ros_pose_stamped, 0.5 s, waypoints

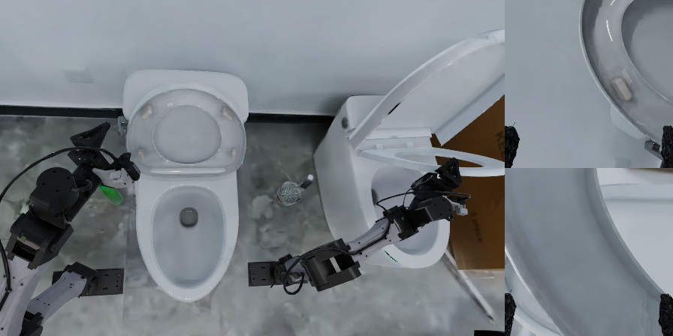R 265 -728 783, 77 -64 3, -3 -9 -99, 94. L 299 160 852, 87 -44 -23, -39 -33 -86, 93. Camera -2 -6 1591, 30 -18 -93, -5 -98 18
right_pose: {position: {x: 0.2654, y: -0.7283, z: 0.7833}, orientation: {x: -0.324, y: 0.615, z: -0.665, w: 0.274}}
right_gripper: {position: 0.0940}
left_pose: {position: {x: 0.2986, y: 0.1605, z: 0.8516}, orientation: {x: -0.561, y: 0.546, z: -0.593, w: 0.188}}
left_gripper: {position: 0.0935}

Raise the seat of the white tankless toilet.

right_pose: {position: {x: 0.3658, y: -0.7234, z: 0.8233}, orientation: {x: -0.313, y: 0.594, z: -0.677, w: 0.301}}
right_gripper: {position: 0.0935}
left_pose: {position: {x: 0.2982, y: 0.1607, z: 0.8521}, orientation: {x: -0.558, y: 0.550, z: -0.594, w: 0.183}}
left_gripper: {position: 0.0927}
